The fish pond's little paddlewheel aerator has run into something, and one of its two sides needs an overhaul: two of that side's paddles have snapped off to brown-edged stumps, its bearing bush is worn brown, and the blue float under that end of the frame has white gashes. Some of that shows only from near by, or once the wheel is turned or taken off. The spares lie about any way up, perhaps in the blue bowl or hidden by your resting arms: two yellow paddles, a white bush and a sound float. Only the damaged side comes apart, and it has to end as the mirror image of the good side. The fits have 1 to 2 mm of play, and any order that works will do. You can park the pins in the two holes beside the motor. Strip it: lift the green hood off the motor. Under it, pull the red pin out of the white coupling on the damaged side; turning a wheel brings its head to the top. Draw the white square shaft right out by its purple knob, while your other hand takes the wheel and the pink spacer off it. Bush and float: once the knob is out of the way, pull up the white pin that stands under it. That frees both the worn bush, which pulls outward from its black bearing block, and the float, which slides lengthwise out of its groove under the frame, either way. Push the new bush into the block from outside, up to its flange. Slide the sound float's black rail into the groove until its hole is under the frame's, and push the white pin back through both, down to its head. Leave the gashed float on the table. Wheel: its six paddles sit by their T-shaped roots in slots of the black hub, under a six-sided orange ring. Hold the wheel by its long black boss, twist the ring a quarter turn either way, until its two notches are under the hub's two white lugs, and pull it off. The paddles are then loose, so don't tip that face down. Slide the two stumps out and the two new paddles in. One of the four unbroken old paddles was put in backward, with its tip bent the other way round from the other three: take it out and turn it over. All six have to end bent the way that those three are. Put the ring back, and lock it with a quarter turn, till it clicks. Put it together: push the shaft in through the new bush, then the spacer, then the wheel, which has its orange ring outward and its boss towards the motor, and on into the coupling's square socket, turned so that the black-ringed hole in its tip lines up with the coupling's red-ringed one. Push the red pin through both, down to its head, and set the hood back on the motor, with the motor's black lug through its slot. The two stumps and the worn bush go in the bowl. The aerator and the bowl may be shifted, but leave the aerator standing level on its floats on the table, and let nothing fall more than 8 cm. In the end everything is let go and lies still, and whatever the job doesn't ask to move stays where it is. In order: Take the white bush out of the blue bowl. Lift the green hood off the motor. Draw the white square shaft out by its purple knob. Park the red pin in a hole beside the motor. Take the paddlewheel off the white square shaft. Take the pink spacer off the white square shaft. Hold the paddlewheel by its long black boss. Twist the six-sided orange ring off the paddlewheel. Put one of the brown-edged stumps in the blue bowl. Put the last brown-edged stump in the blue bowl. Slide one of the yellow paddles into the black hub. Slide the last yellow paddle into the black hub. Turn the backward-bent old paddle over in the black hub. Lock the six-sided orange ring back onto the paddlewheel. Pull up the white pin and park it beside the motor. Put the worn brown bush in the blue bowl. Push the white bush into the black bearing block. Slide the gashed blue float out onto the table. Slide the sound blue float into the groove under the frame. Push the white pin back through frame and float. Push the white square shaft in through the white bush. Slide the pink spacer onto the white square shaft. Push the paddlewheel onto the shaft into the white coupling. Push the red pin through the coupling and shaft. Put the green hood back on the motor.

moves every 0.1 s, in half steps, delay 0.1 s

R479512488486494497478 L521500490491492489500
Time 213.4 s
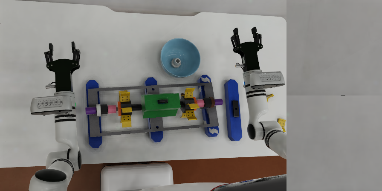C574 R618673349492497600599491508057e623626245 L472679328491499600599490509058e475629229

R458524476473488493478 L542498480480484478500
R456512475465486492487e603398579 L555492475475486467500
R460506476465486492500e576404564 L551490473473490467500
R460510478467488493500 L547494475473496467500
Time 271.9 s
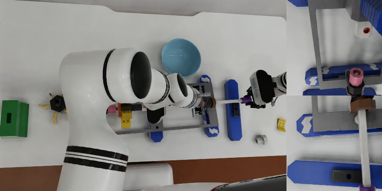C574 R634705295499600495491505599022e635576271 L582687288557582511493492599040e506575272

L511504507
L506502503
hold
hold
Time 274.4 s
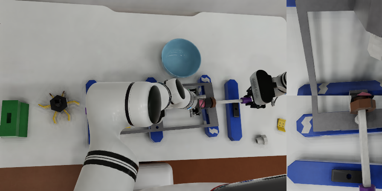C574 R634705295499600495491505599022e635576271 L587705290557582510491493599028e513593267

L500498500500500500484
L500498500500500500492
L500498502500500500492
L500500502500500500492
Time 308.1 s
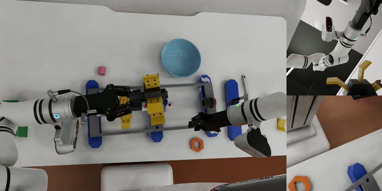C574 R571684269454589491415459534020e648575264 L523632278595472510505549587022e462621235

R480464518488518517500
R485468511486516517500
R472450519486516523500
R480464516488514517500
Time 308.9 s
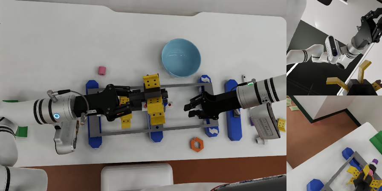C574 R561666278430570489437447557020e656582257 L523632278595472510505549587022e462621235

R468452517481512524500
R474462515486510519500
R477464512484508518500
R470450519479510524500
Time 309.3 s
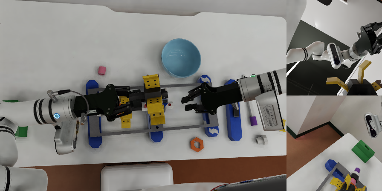C574 R556657281419558487450445567020e655587256 L523632278595472510505549587022e462621235

R474462515486508517500
R477466508486508515500
R474460513484508518500
R474460515486508519500
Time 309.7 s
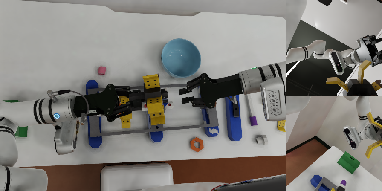C574 R552649285413547488461447575020e654590256 L523632278595472510505549587022e462621235

R483480506491504511500
R487482505491504509500
R487480507491504509500
R487478507493504511500
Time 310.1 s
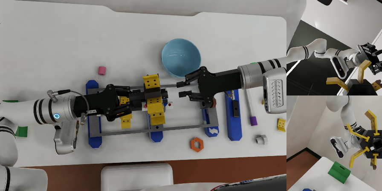C574 R549644287409539488468449580020e652592256 L523632278595472510505549587022e462621235

R489484505493504509500 Le492494501
R492488503495504508500 Le492494501
R492488503495502506500
R492488503495502506500
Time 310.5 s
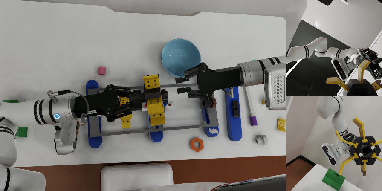C574 R547641289406533489473450582020e652594256 L523632278595471510505549587022e461620235

R489488505495502506500
R492490503495502506500
R494494499
R496496498
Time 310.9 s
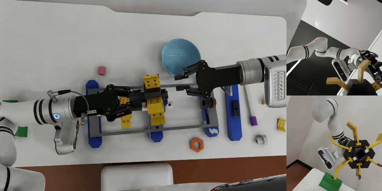C574 R546638290405530490475452584020e651595257 L523632278595472510505549587022e461620235

hold
hold
hold
R479490488
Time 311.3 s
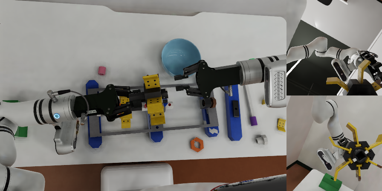C574 R546638289405530489475452584020e651595257 L523632278595472510505549587022e461620235

R462482478
R462482476
R475488487
R479498494
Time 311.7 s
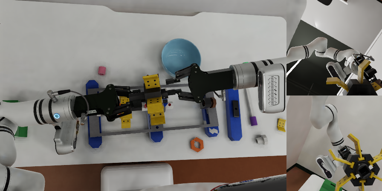C574 R539635286405529489476452585020e651595257 L523632278595472510505549587022e461620235

R480506496
R479506494
R481504494
R482504496
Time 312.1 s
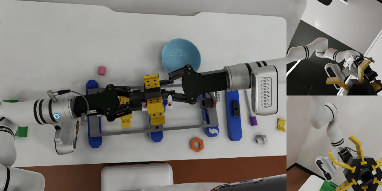C574 R535635285405529490476452584020e650595258 L523632278595472510505549587022e461620235

R488502497
R488504497
R486506497
R486504495
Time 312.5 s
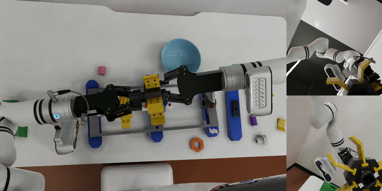C574 R533636285405529490476452584020e649596258 L523632278595472510505549587022e461620235

R492502497
R496502498
R498502500500498498494
R500502500500498498494
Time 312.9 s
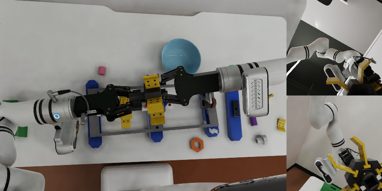C574 R531636284405529490476452584019e648596259 L523632278595472510505549587022e461620235

R500500498500500500490
R500502498500500500491
R502502500500500500493
R500502500500500498495
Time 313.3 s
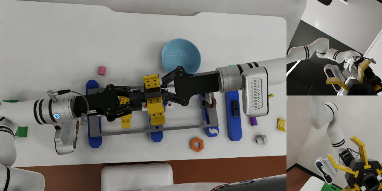C574 R531636284405530489476452584005e648596259 L523632278595472510505549587022e461620235

R500500498
R500498500
hold
R500500500500500500504
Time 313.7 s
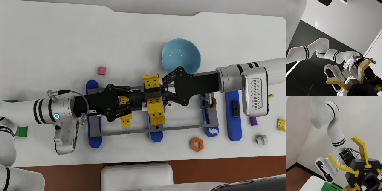C574 R531636284405530489475452584004e648595259 L523632278595472510505549587022e461620235

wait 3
R514496501
R528490503
R534490505
R530492505
R524492504
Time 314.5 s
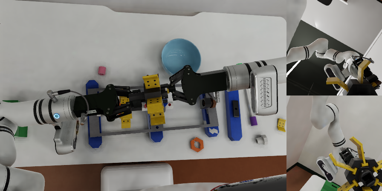C574 R536635285405530489475452584004e650594258 L523632278595472510505549587022e461620235

R514496503
R512496503
R514496503
R516496506
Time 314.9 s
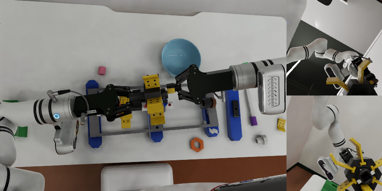C574 R539634285405530489475453584004e652593257 L523632278595472510505549587022e461620235

R516496504
R516494504
R510496503
R504498502
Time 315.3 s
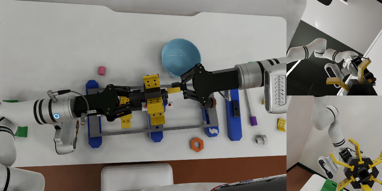C574 R541633285405530489475453584004e653592256 L523632278595472510505549587022e461620235

hold
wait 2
R512522519499512492500
R524546537496522483500
R525544533497520486500
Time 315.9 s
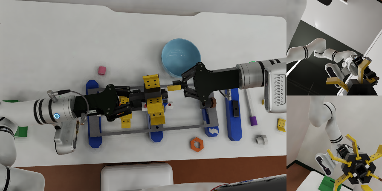C574 R543636288406534494478454586004e654591255 L523632278595472510505549587022e461620235

R523540532499520486500
R526550537496524481500
R523540530498518484500
R523538532500518484500
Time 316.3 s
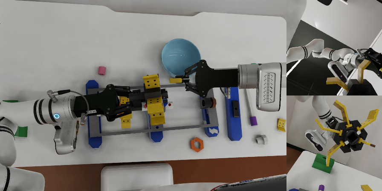C574 R548645294410544507487459590004e657589254 L523632278595472510505549587022e461620235

R524546539498524482500
R521538532499518486500
R521534532499518486500
R524546539498524482500
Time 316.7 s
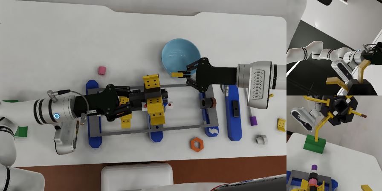C574 R553653301418554518495462592004e657585255 L523632278595472510505549587022e461620235

R519534532500518484500
R517532534502516484500
R524544541500522482500
R517532532499516486500
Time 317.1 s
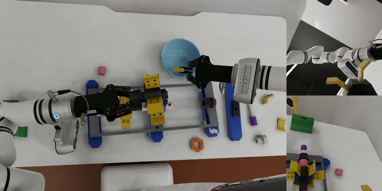C574 R558663308429564529506465593004e653579259 L523632278595472510505549587022e461620235

R513528533499518486500
R520542540498524482500
R511528531501516486500
R506526535501514486500
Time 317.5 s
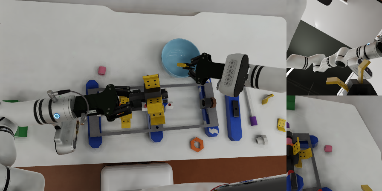C574 R563672314442572537516465592004e644573267 L523632278595472510505549587022e461620235

R518544538498522482500
R509532531499516486500
R503532528499516488500
R518546536498522484500
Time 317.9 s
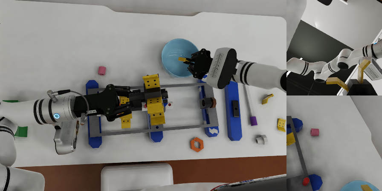C574 R568679321456579543525464590004e631569273 L523632278595472510505549587022e461620235

R509534527497516486500
R503534526497514486500
R513548533498520484500
R507542527497516486500
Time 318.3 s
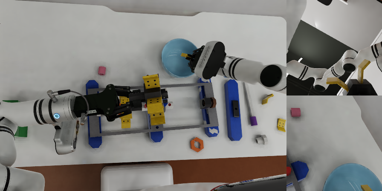C574 R573688328472584547534463586004e615570276 L523632278595472510505549587022e461620235

R496550518497510490500
R498560522499510492500
R497564514497508494500
R491560505
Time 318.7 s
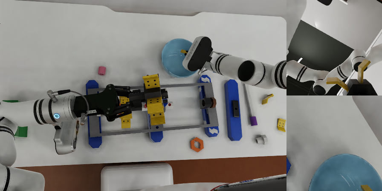C574 R575698335484586549540460583004e601577276 L523632278595472510505549587022e461620235

R492556503
R494550499
R494540497
R494532499
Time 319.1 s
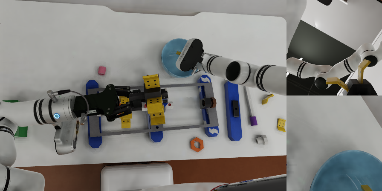C574 R574707337485586548540461583004e597588274 L523632278595472510505549587022e461620235

R496520498
R496518496
R498518500
R498518500
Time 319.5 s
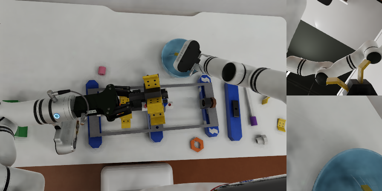C574 R574711338485586548540461583004e596593272 L523632278595472510505549587022e461620235

R496520496
R496518498
R496518498
R496512498
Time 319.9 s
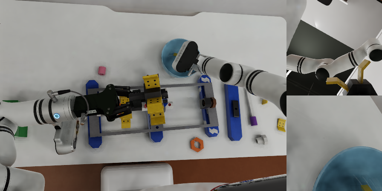C574 R574714339485586548540461583004e596597270 L523632278595472510505549587022e461620235

R497506494
R498502496
hold
hold
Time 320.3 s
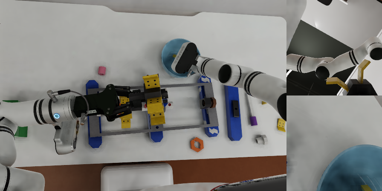C574 R574715338485587548540462583004e595598270 L523632278595472510505549587022e461620235

hold
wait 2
R500500500502500500514
R500500500502500500512
R500502498500500500509
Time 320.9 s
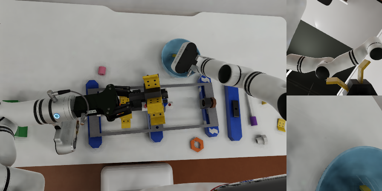C574 R573715338484586548540461583010e596598270 L523632278595472510505549587022e461620235

hold
hold
hold
hold
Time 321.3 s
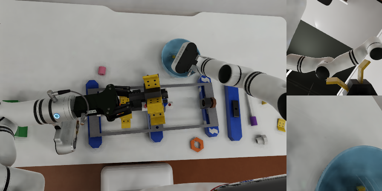C574 R573715338485586548540461583015e596597270 L523632278595472510505549587022e461620235

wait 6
R503470492 L500500500472508497490
R503442486 L500500500444518494490
R504424502 L500500500444518494490
R506420505504500500500 L500498500442518494490
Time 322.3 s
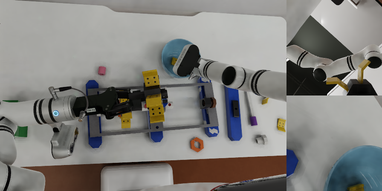C574 R573709334484587547540462584015e597589273 L523632278595472510513570571022e461620236

R501424490500498502500 L500500498438518494490
R501428494502498504500 L500500498444516494490
R493432487499494512500 L498500500442516494490
R487436473496492520500 L498500500436520493490
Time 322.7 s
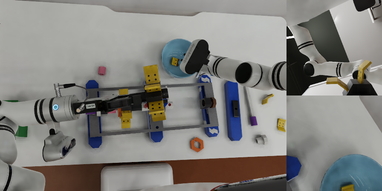C574 R572696330480587545539464585015e602575276 L523632278595472510524592531022e461620236

R496446476496494518500 L498500500444516494490
R497452472494492519500 L502498500440518494490
R488450463491488525500 L500500500428522493490e501496506
R499464472494494519500 L498500500448516495490
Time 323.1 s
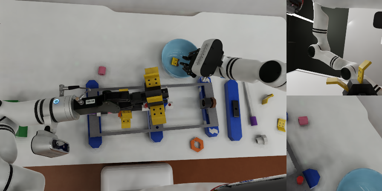C574 R567685322464585539536474590015e619569276 L523632278595472510530594481022e461620236

R503466472494494517505 L498498500448516495490
R486456458492488523505 L498500500428522493490
R495468469492492517500 L498498500448516495490
R499470470492494517500 L502498500482506498490
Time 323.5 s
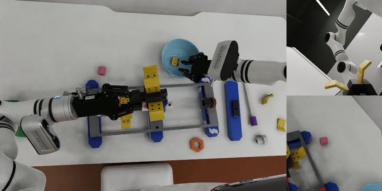C574 R564677315448580531532484593019e636569271 L523632278595472510528574439022e462619238

R484458458491488525500
R495470465492492519500
R499474466490494517500
R484458458490488523500
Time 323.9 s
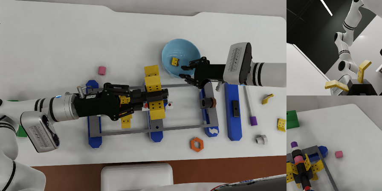C574 R560670307435572523527494596020e647573265 L523632278595472510528571435022e462619238

R492468465492492519500
R494472465492494517500
R484460456490488523500
R488468465492490519500
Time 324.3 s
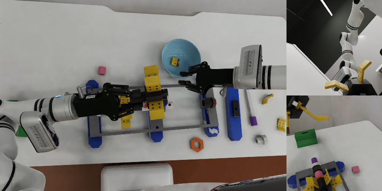C574 R557662299423562514519502598020e653578260 L523632278595472510528571435022e462619238

R488470465492492519500
R479458454489488525500
R484466462490492519500
R486470464490492519500
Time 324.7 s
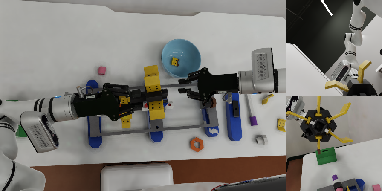C574 R553654291414551504511510599020e656583256 L523632278595472510528571435022e462619238

R482464462492490521500
R484468464492490519500
R492480479495494512500
R493484485495496510500
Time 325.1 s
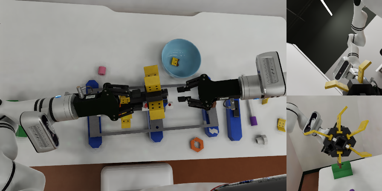C574 R550648285408539496502516599020e657587254 L523632278595472510528571435022e462619238

R492482483497496510500
R490482481497496510500
R491484485495496510500
R493488487495496508500
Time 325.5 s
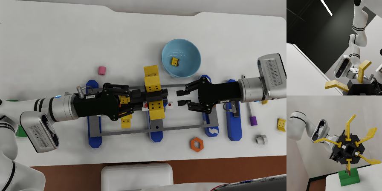C574 R548645281406533492498518598020e657589254 L523632278595472510528571435022e462619238

R495490491497498506500
R495488489497498506500
R495488489497498506500
R495490489497496506500
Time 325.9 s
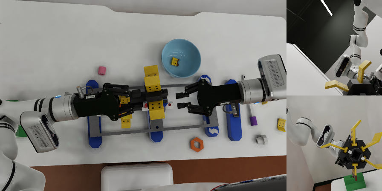C574 R547642279405529490496520598020e656590254 L523632278595472510528571435022e462619238

R499494494
hold
hold
hold
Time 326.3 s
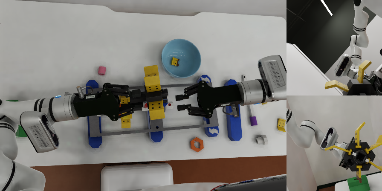C574 R547642278404527488494520598020e656591254 L523632278595472510528571435022e462619238

hold
R478486502
R459476504502502500500
R456472501
R470484501
R474494499
